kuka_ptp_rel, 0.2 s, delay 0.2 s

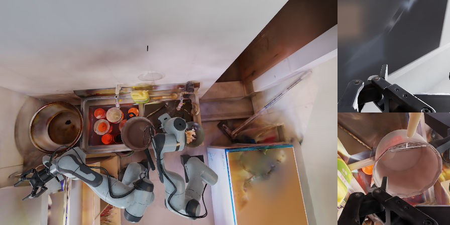R joints -43 -54 44 -122 53 78 -75, 329 4 446, -1 30 -95, -94 32 11, 87. L joints 66 -36 -7 -139 111 113 -110, 78 767 674, -52 81 29, -83 -56 7, 87. Camera 267 -11 1568, 16 -5 -99, -11 -99 3

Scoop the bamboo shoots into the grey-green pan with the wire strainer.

END
